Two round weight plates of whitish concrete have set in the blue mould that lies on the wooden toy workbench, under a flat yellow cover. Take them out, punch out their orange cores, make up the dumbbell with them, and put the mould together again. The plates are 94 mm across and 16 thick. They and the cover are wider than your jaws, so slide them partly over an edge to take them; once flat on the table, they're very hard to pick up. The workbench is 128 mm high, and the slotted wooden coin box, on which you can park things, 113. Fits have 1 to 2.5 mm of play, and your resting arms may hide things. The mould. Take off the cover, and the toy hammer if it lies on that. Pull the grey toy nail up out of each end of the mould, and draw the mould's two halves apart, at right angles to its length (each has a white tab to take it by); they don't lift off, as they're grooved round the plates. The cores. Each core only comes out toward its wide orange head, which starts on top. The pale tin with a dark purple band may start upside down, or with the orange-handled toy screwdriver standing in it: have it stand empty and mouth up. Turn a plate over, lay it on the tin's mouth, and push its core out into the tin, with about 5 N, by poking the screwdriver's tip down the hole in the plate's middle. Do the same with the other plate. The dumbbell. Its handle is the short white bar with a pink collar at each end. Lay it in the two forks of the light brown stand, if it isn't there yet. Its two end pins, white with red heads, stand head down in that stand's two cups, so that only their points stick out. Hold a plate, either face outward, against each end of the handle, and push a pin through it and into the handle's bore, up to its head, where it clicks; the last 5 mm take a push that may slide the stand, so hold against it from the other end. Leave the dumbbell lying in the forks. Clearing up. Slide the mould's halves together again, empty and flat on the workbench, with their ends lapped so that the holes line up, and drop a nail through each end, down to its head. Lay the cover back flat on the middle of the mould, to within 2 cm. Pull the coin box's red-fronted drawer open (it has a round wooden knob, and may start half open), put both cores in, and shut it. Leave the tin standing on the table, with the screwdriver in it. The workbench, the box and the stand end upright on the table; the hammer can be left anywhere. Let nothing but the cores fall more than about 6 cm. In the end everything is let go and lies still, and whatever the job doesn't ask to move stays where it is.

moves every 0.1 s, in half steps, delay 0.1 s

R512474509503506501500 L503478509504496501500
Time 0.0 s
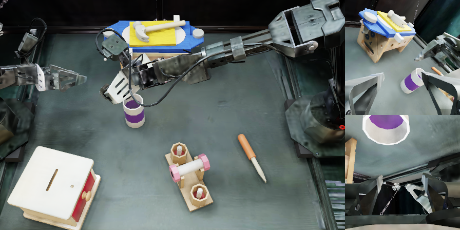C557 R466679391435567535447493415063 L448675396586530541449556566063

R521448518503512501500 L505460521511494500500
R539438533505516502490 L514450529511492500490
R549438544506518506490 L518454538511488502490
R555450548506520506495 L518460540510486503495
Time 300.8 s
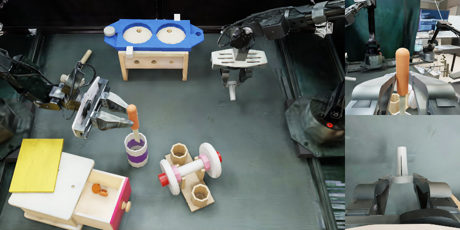C557 R553695408494600503401495491031 L488660353596498473527500596020

R494442508525492510490 L496522506
R493440509527490510490 L496522506501502502490
R493430511531488510490 L495526504501504502490
R493444509524490508490 L494522506
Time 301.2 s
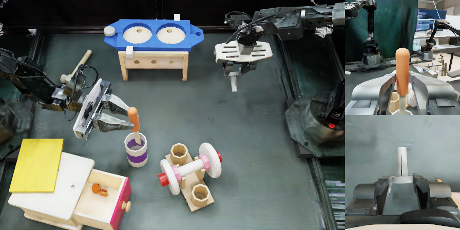C557 R552684410488597520402491483031 L489663353596498471529500596020

R489438512525490510490 L494522508
R485426518530488513490 L494526506501502504490
R486438515525492510490 L493524505
R479432518527490512490 L492524507501502502490
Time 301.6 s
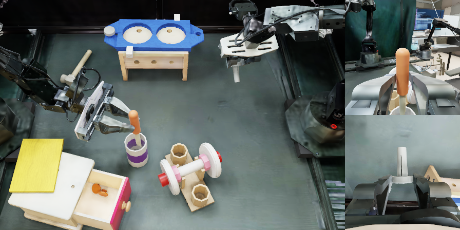C557 R552675411481593533404489474031 L489666353595498469531499595020

R476422528532488514490 L493528505501504502490
R476436521525490512490 L491522505
R471438531526490514490 L492524507501502504490
R464434542531488515490 L494526506501504504490
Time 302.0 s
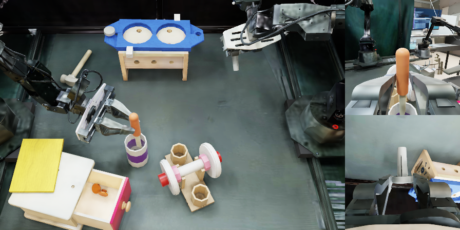C557 R549666414474586545406490466031 L489668353594498467533500594020

R468442535526492514490 L494522506
R460452542528490513490 L494520506
R450456556533488516490 L495522504500502500490
R458464544524490513490 L493518505
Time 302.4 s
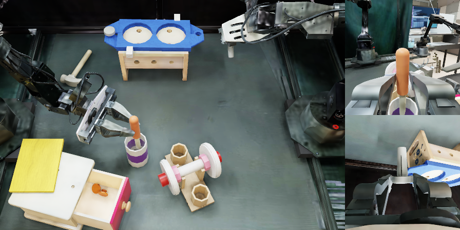C557 R544659421465575556410490457031 L488672352593499464536500593020

R458476551525490512490 L496516508
R450482564531490515490 L496520508
R463490551525492510490 L496518506
R463494553527490510490 L496518506
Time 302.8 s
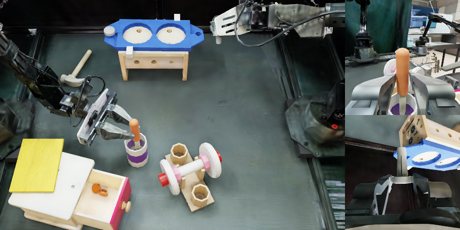C557 R537656430456563564414490451031 L488675352593499464536501593020

R457494559529488511490 L496520506
R467496550524490508490 L496516506
R471504544524492507490 L498514505
R472506542525490506490 L498514505
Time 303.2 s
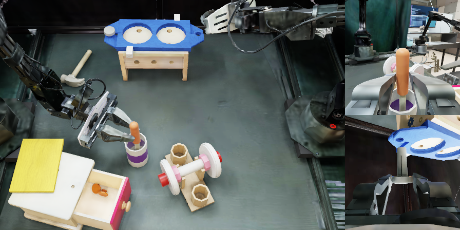C557 R530656438449550570417492445031 L488678352593499463537501593020

R474510541525490506490 L498514507
R483504531518492504490 L498508507
R492512520513496500490 L498508507
R496514514511498500490 L498508507
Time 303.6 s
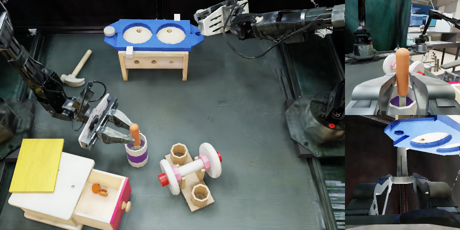C557 R527658442444541572420496440031 L488680352593499463537501593020

R500516511509500501490 L498508507
R501512510507500502490 L496506506
R501512510507500502490 L498504507
R501512508505500502490 L498504507
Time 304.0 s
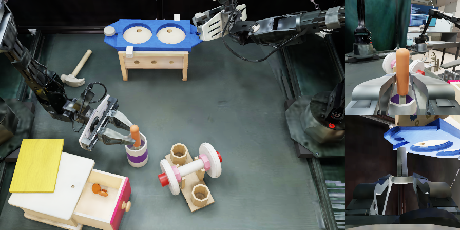C557 R526662442442538572421498438031 L488681352593499463537501593020

R501510510505502502490 L498506507
R504506511505502502490 L496504508
R504502511 L498502505
R504498511 L498500507
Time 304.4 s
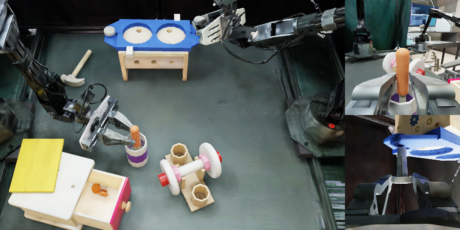C557 R526664442441536572422498437031 L488682352593499463537501593020

R503496509 L496500506
R503496509 L496500506
R503494509 L496500506
R503494508 L498500505
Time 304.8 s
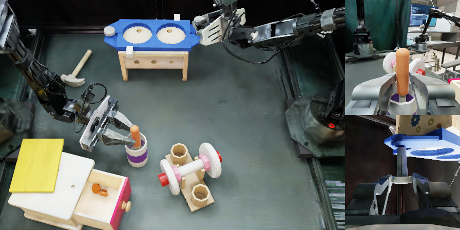C557 R526664443442536573422499438031 L488682353593499464537500593020

R502496506 L497500503
R499496503
hold
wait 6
R498500501
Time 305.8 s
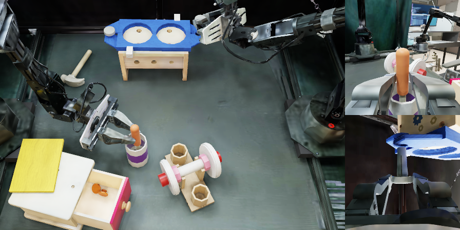C557 R527664443442535573421498438031 L488681353593499464536500593020

R494502500
R496502501
hold
hold
hold
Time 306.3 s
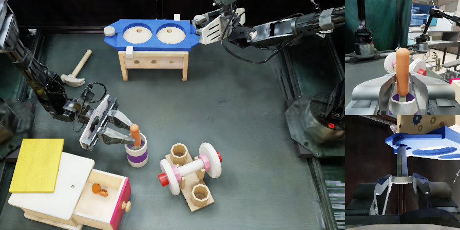C557 R526664444442536573421498438031 L488681353593499464536500593020

R500506500
R500510500
R502514499
R504514499
R505518496
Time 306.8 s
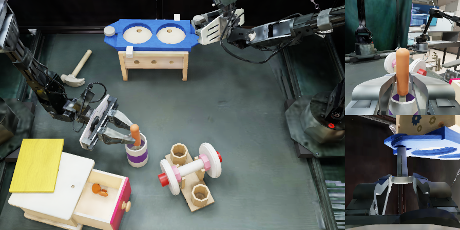C557 R525665444441534573421497438031 L488681353593499464536500593020

R507522495
R507526495
R500500500500500500490
R500500500
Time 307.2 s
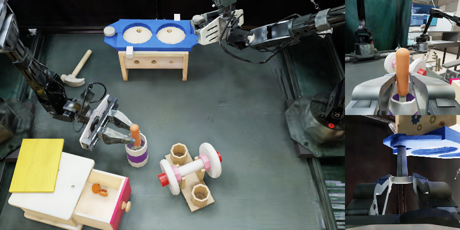C557 R525665444441533574421497439031 L488681353593499464536500593020

hold
R501504497
hold
R501502497
R501498497
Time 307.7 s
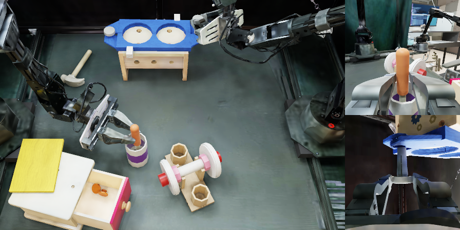C557 R525665444442533574421497439031 L488681353593499464536500593020

R504498494
R506498494
R506498494
R510500492
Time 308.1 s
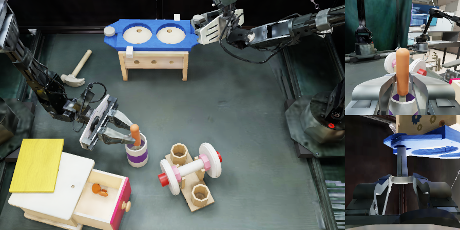C557 R525665444442533574421497439031 L488681353593499464536500593020

R508502493
R508502493
R506502494
R504500494
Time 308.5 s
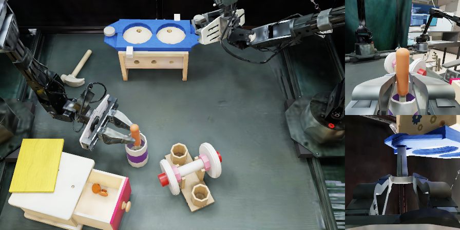C557 R526665444442534574421497439031 L488681353593499464536500593020

R504498494
R504500494
R502502495
hold
hold
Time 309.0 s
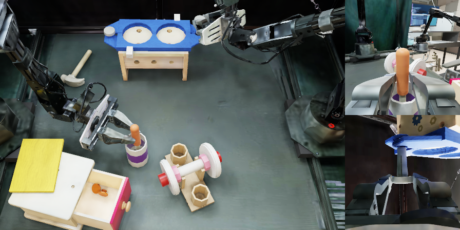C557 R526665444442534574421497439031 L488681353593499464536500593020

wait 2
R500502500
R500506500
R500506500
R498508501
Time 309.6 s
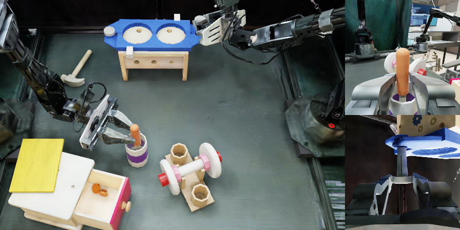C557 R527665443441533574421497439031 L488681353593499464536500593020

R498512501
R501516502
R503518501
R503516501
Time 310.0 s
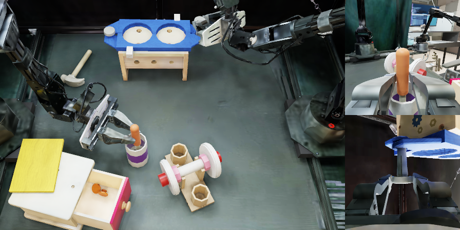C557 R526666443441533574421497439031 L488681353593499464536500593020

R501516502
R501518502
R501514502
R500510500
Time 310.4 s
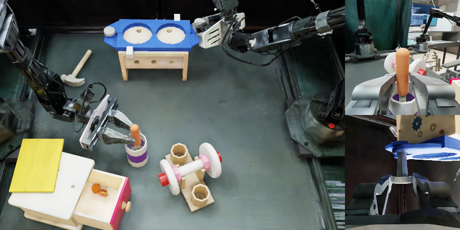C557 R526667443441533574421497439031 L488681353593499464536500593020

R500508500
R498508501
R501508502
R501508502
R501504502
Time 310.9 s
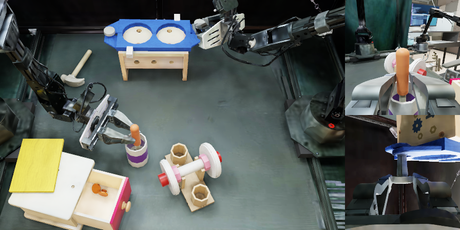C557 R526668443441533574421497439031 L488681353593499464536500593020

hold
hold
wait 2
R500506500
R500512500
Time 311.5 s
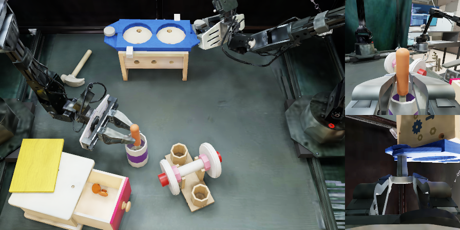C557 R526669443441533574421497439031 L488681353593499464536500593020

R500516500
R501518502
R500512500
R502512499
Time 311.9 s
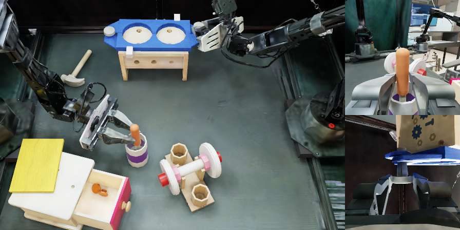C557 R526671443441534574421497439031 L488681353593499464536500593020

R502514499
R502510499
R503512501
R503514501
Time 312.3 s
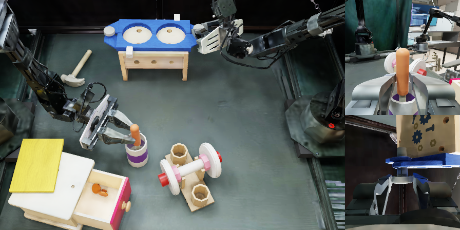C557 R526673443441534574421497439031 L488681353593499464536500593020

R502512499
R503508501
hold
hold
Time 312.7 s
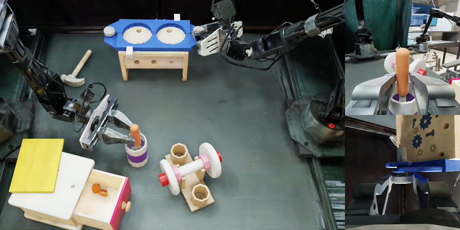C557 R526675443441533574421497438031 L488681353593499464536500593020

hold
hold
R500498500503500501517 L500500500500500500528
R501500502502500499517 L500500500500500500528
R501500502500500500512 L498500501500500500520
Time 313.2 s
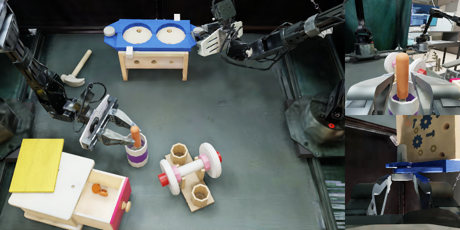C557 R526675444441533574421497439045 L488681353593499464536500593044

hold
hold
hold
hold
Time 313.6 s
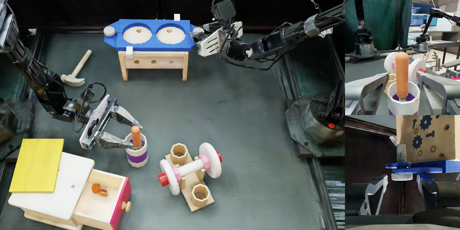C557 R526675443441533574421497438047 L488681353593499464536500593047

R498470494499498498500 L478502510
R497438492 L457500517
R494444494 L465500514
R482452468496494501460 L477472508504500505486
R477462440494490496460 L484446502506500511486
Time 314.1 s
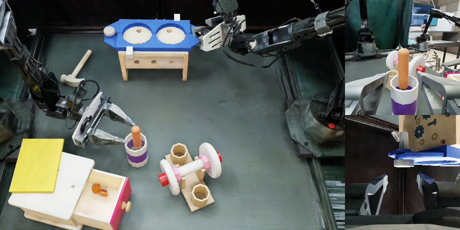C557 R528669442442536573421500438033 L482681356593500464536500593041

R471462434495488498474 L486444503506500511492
R470472428493490498494 L470452494505500515500
R474482426492490496500 L453458487507498521500
R472484419492490496500 L443458477508500523500
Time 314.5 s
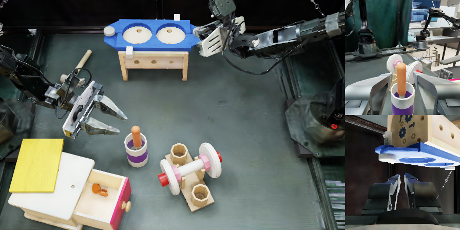C557 R525666430440542568426502433005 L477670356594509466534499594034

R472484419492490496500 L434474470508502523500
R474486420494490496500 L428490470509500525500
R474488420494490496500 L424500470509500525500
R478486442496494499500 L445504477505500520500
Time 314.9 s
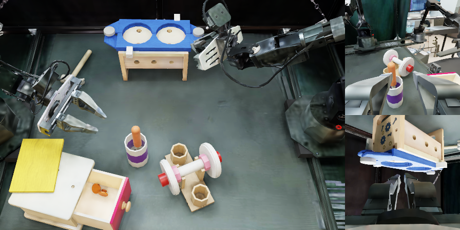C557 R521666416439548563430503429005 L465665351591523467534499594034

R477486440496494499500 L447508476504502518500
R477486434494492496500 L439510477503502520500
R472488419494488494500 L427510468504506522500
R476490438495490498500 L450510477503504516500
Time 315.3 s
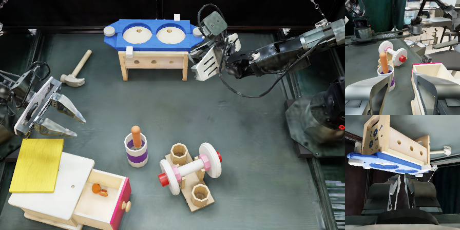C557 R519666406438552559433504426005 L453665347589532467535502594034

R479492440495492498500 L447510476503508516500
R477492434496492495500 L439508477502508518500
R473494418495488493500 L425510467501514521500
R478492436494490496500 L446508474502510516500
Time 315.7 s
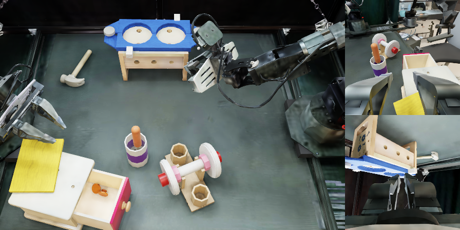C557 R517666395438556555436505423005 L442667343584539462539505592034

R477492434494492496500 L447504476503514516500
R474492426494492494500 L441500476508518516500
R473492412494488494500 L432496469507522519500
R472492408494486494500 L438492469510524516500
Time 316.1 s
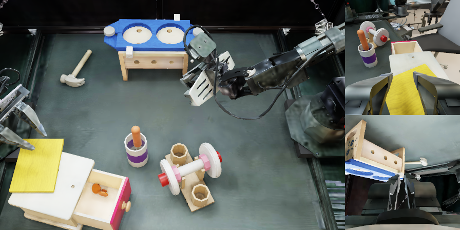C557 R514666384438561550440505420005 L430669339575549455547508588034

R473492410493488492500 L446492474515524512500
R475492409493488492500 L455492482517520511500
R474492407491488493500 L462496482522516507500
R474490407492488494500 L466498482527514505500
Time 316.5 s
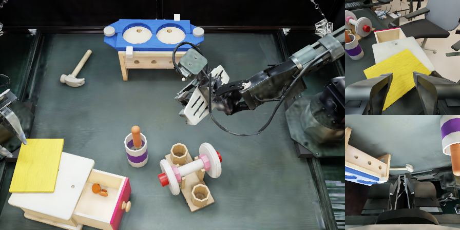C557 R511666370440566544445506417005 L421671336564558450558506581034

R474490407492488494500 L469498483530514502500
R474490407494488494500 L478498486531510498500
R474494407493488492500 L481500488532508493500
R476494409491486493500 L483502487531508491500
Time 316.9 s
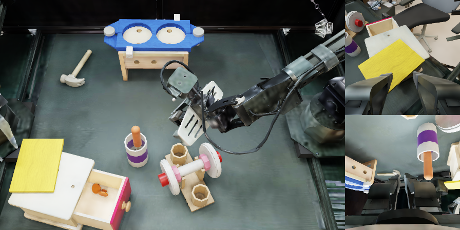C557 R507667356442571539450506413005 L416673334560568457564492576034

R476496407492486494500 L487500488530504489500
R476502407492488494500 L494498489531500487500
R477504411492488494500 L497498491531498485500
R478514412492488494500 L496496489529498486500
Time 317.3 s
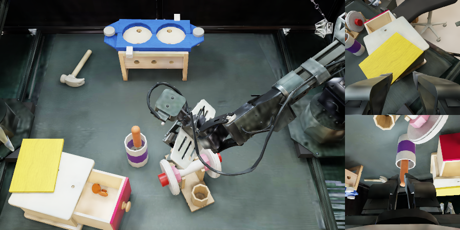C557 R504670342444576532456506410005 L414675334563571468565475572034

R478522414489488493500 L496498489531498485500
R479524416492486494500 L496496489528498484500
R481530422490486495500 L496498489528498484500
R481538426490486495500 L499498490528496482500
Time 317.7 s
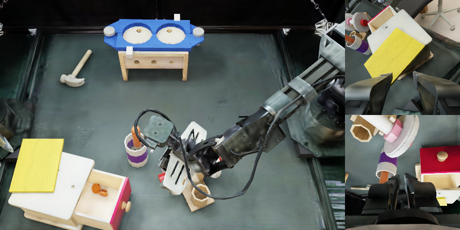C557 R502677330448581527462505408005 L414677334568571482562458566034

R480540431490488495500 L499496490526496483500
R479544435490488495500 L500496489525496481500
R478548438490486495500 L500496489527496480500
R479548441490486495500 L499498490527496480500
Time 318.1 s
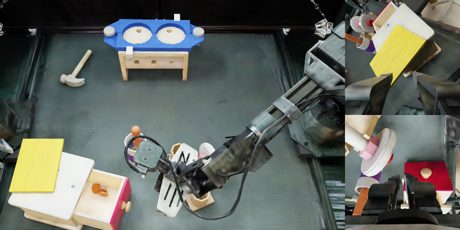C557 R499688321452585521467504406005 L414679334574567495556442559034

R469546447488488496500 L499498490526496478500
R460548453488488496500 L500498489527496476500
R463532462491490499500 L500496489522496479500
R450516479492494501500 L500498487526496476500
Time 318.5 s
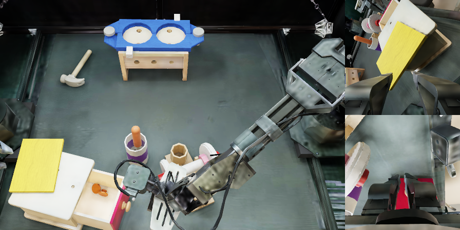C557 R496700315456589515474503404005 L414680335581558508548427549034

R438506492492496503500 L498500488529494473500
R430496499493498505500 L498502488534494469500
R427482504494500506500 L499502490533494467500
R429476504494498506500 L500502489533496467500
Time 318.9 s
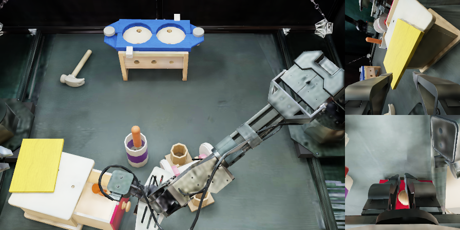C557 R486704316457589513475502403005 L414682335588542521534412534034

R430474501496498506500 L499502490533496467500
R428474506496500506500 L500504489533494467500
R425472509496500508500 L501504491532494465500
R429470508496500508500 L501504491530492466500
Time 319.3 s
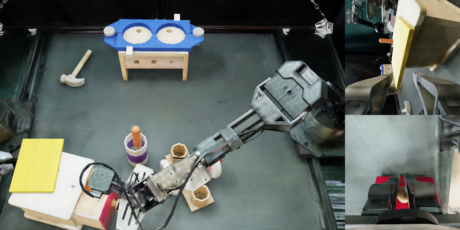C557 R476705317457590513476502403005 L415683335593520531517402513034

R436468505494500508500 L504502492525492468500
R446466504494500508500 L504500494519492474500
R454466501496500508500 L513498493509496482500
R460468501496498508500 L517496494502498489500
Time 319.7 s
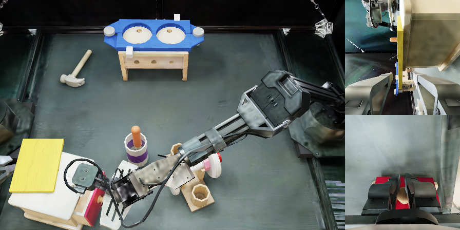C557 R469705319457590513475502403005 L416684335593503536504400500034

R466466499496498508500 L519496493500500494500
R468464499494498508500 L518496496
R470464498496500508500 L516496497
R471464495496500508500 L516496498
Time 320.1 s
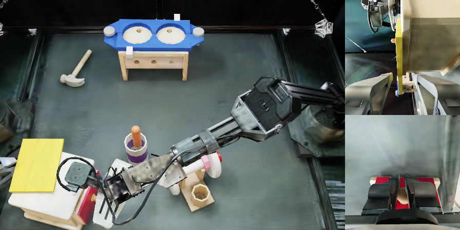C557 R466705320458590513475502403005 L419685334593503536503400501034

R471464497496498508500 L517494500
R475464496494498508500 L513494502
R481464494494498508500 L507494502
R483462493494498508500 L503494501
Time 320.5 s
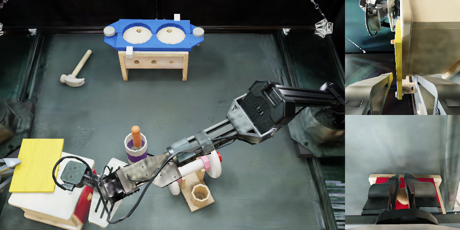C557 R464705320458590512475502403005 L421685334593503537503400501034

R483462495497498510500 L503494501
R485464493497498510500 L501494502
R486468496496500508500 L500494500
R490472495498500505500
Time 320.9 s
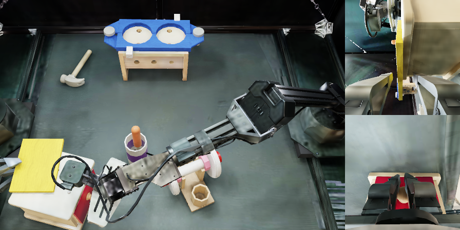C557 R463704320456589512476501403005 L421684334593502536502400501034

R494474496
R497484497
R499488498
R498490501
